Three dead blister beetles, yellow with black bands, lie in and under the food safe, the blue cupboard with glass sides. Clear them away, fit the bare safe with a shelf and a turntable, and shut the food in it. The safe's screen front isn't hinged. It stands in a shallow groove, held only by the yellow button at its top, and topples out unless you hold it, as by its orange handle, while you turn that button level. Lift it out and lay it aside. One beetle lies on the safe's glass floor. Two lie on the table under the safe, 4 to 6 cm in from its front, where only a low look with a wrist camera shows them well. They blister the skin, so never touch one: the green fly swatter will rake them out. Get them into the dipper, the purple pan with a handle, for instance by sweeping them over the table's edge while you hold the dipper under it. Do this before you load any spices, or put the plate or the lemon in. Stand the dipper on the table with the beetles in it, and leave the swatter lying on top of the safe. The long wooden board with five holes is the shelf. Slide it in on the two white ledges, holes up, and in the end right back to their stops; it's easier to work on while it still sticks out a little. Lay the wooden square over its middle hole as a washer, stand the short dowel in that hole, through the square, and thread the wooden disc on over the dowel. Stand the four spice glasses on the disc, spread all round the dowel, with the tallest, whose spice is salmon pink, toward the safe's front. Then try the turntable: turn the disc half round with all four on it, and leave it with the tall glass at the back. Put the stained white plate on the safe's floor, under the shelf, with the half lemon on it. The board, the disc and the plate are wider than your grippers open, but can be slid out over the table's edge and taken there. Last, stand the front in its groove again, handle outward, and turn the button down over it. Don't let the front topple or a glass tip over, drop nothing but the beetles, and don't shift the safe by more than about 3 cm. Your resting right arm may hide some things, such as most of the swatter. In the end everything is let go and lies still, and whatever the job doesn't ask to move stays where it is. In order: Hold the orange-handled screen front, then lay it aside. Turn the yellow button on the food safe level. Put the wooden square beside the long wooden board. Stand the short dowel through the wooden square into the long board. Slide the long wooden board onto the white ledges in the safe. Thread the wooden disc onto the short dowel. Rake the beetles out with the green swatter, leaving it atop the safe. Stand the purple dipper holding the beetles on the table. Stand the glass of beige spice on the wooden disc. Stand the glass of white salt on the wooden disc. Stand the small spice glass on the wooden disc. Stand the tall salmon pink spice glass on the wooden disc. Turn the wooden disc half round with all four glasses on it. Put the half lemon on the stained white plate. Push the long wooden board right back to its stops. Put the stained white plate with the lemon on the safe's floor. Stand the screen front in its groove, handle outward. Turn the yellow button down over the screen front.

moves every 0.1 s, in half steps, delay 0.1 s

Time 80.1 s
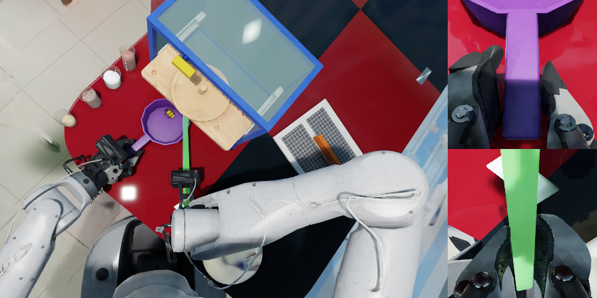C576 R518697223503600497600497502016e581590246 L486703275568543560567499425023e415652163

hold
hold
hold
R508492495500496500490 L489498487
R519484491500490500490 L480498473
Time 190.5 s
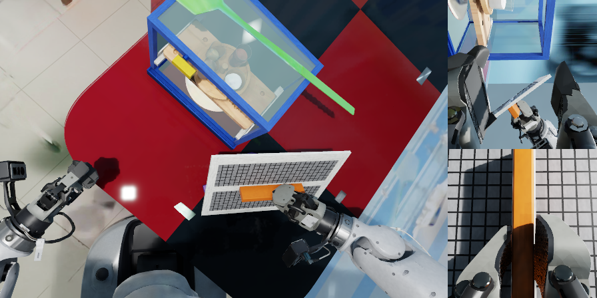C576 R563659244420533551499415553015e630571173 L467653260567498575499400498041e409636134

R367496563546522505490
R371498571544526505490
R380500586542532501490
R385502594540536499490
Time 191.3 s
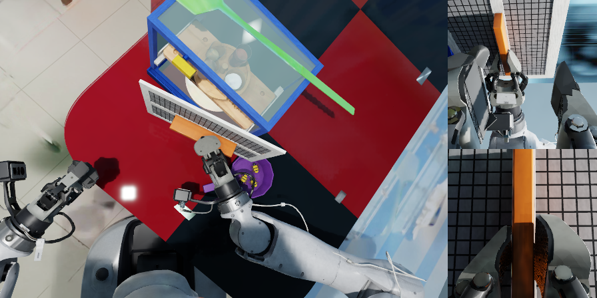C576 R522663281463496593494400494015e612637191 L467653260567498575499400498041e409636134

R439504570518536495490
R455498547512522497490
R480496525506510498490
R489494509e487502517
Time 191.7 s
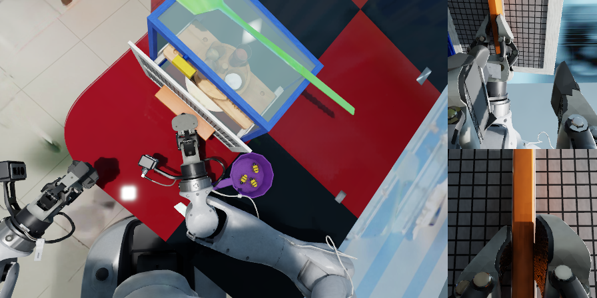C576 R514664291481489597489402486015e594652195 L467653260567498575499400498041e409636134

R496494502e499496514
R498494502
R500496502
R502496502
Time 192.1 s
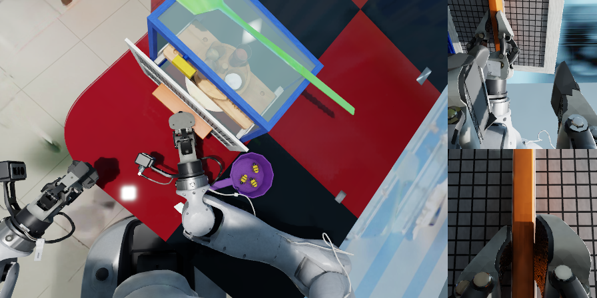C576 R513664291481488597489402486015e592652197 L467653260567498575499400498041e409636135

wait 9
R506506506 L509496511
R513512511 L519490521
R517518517 L545476549
R519518517 L563470570
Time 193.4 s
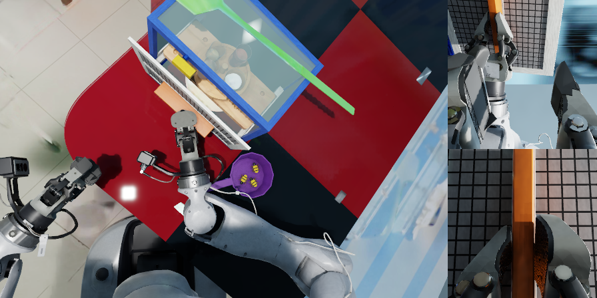C576 R514665293481488597490402486015e593652198 L469652263566499575500400499041e410639138

R515512515e509488521 L578458586
R513508513498502500490e508486523 L584456594
R505506508 L590452596e561560610
R502510504 L590452596e568550615
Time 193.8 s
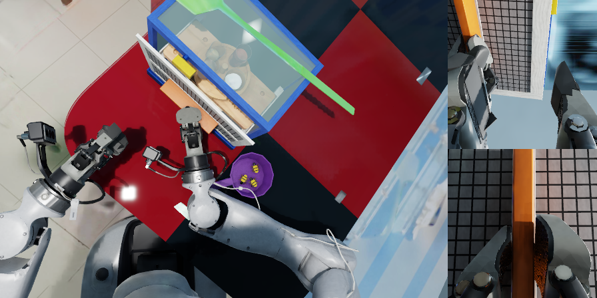C576 R517667295482488598490401487015e594650200 L486646282566500575500400499041e418651158

R500514502 L582454590
R500514502 L577458583
R502508504498498504490 L556470560
R506502506494498506490e509490511 L537478539
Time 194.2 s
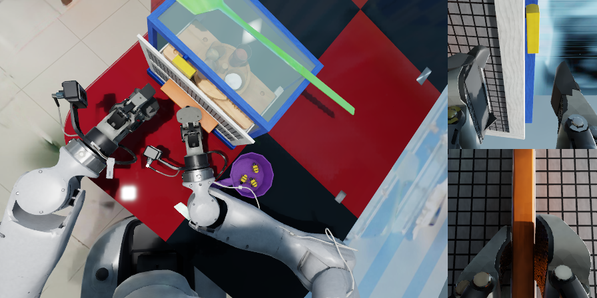C576 R517669296482489598491401487015e594650201 L499639297566498575499400499041e427657174

R509500509489500507490e513488511 L515492517
R509500511489500507490 L508498505
R509500509489500507490
R509500509489500507490
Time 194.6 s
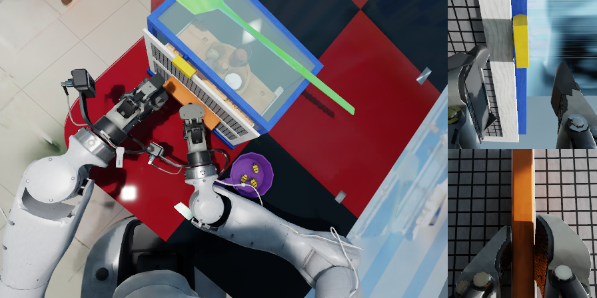C576 R519668298482494598497400493015e596648202 L502637300566498575499400498041e430657180

R506502504494500504490
hold
hold
hold
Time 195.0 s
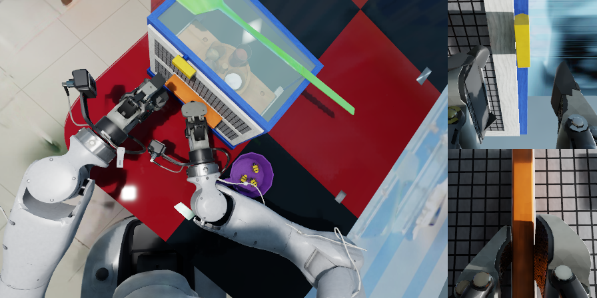C576 R520668299483496598500400496015e597648202 L502637300566498575499400498041e430657180

hold
L509498511
L519498521
L532498534
L537500543
L535498538
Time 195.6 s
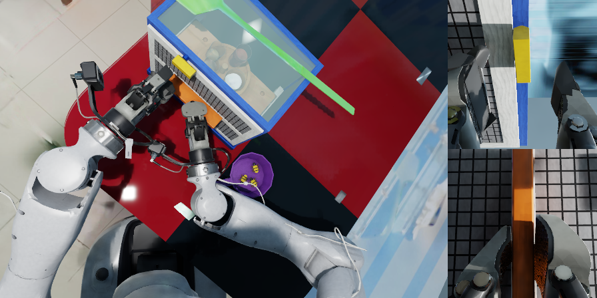C576 R520668299483496598500400496015e597648202 L507637305566498575499400498041e433657185

L528498532
L515498517502498500460
L506500506502498500460
L502502500500500500472
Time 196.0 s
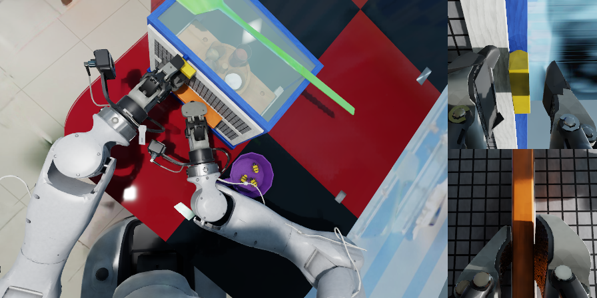C576 R520668299483496598499400496015e597648202 L511637311566498575499400497021e437656190

L500498498500502498488
L500498498500502498488
L500498498500500500488
L500498498506500506490
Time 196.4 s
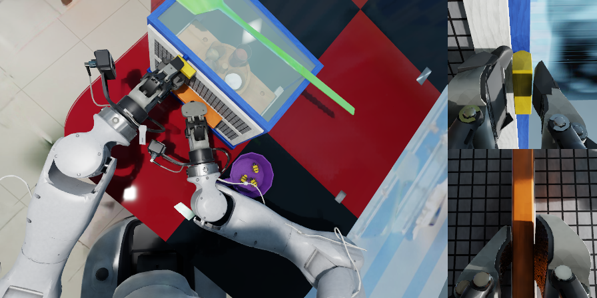C576 R520668299483496598499400496015e597648202 L511637311566497575499400497013e437656190

L500498498511500513490
L500498498526500530490
L500498498539500543490
L502500498548502555490
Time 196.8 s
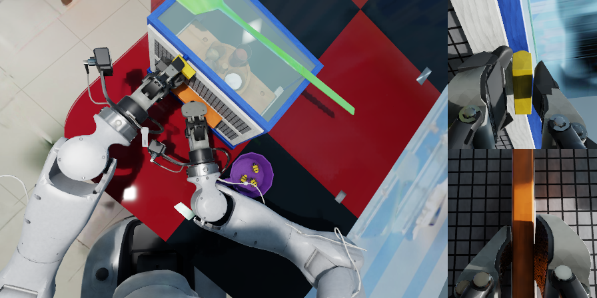C576 R520668299483496598499400496015e597648202 L511637311566497575514402484013e433656192

L502500498554502562490
L500502498556500566490e454482525
L500502498556500566490e458482525
L500502500556500564490
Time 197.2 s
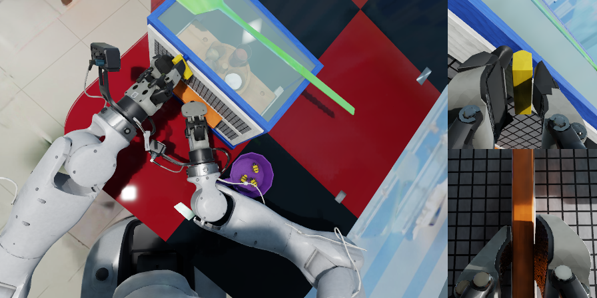C576 R520668299483496598499400496015e597648202 L511637311567498574553431450013e423652197

L500504500556500566490
L500504500550500560490
L500504500543500551490
L500504500530500536490
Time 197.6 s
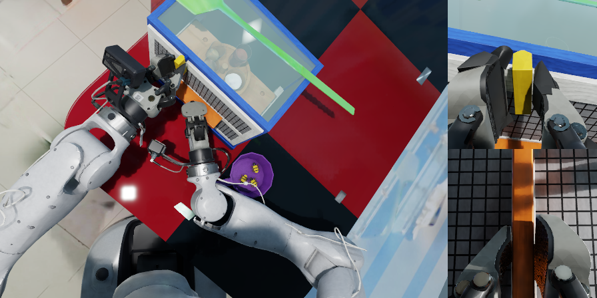C576 R520668299483496598499400496015e597648202 L511637311568498574572483433013e415648202

L498504502516500523490
L498504502507500511526
L498504502502500504526
L498504500500500500521
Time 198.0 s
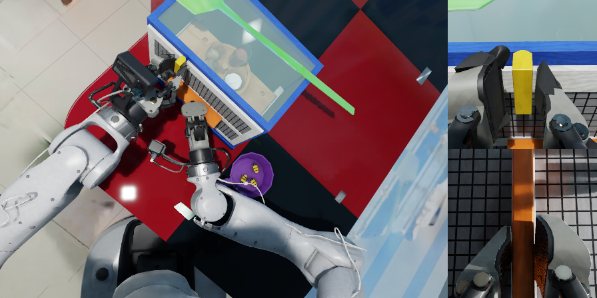C576 R520668299483496598499400496015e597648202 L511637311568499573573501432025e412646205

L498502500500500500505e504504494
hold
L498502502
hold
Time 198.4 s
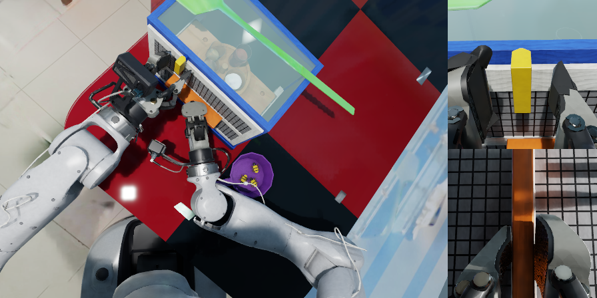C576 R520668299483496598499400496015e597648202 L511637311568499573573501432037e412646204

hold
L496502502
L496502502
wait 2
R500502500498500500530 L486500493
R500502500498500500530 L477500486
R499498486500500500525 L452500467
R496494474502500502507 L431500451
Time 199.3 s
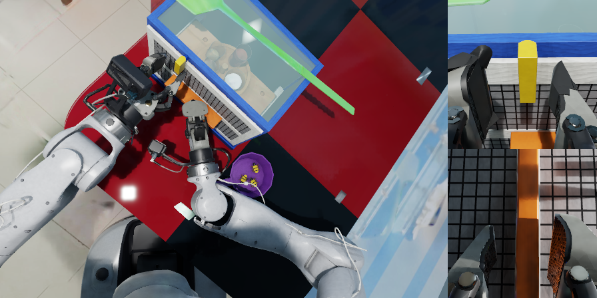C576 R520669298483498598499400498041e597648202 L508637308568499573573501432037e409645201

R490490439 L419502446
R488488413 L420502444
R483490399 L441502460
R485492401 L462502473
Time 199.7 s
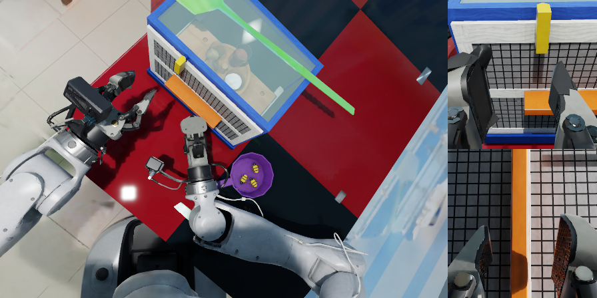C576 R519667286483497599499400497044e599648197 L493637299568499573573501432037e397642191

R487492427 L485500487
R491496451 L494498496e501504490
R498494478 L500498498e506506494
R499496492
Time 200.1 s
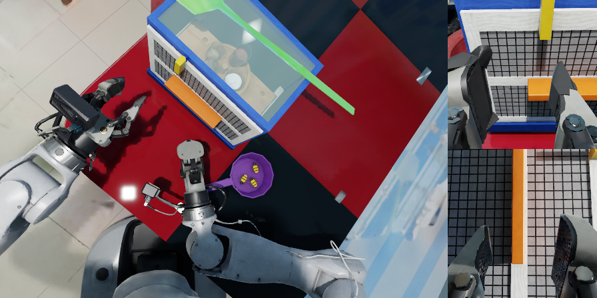C576 R517667273483497598499400497044e600649192 L490637296568500573573501432037e394640187

R500494500
R500494500
R500494500
R498494500
R498494500
R498496500
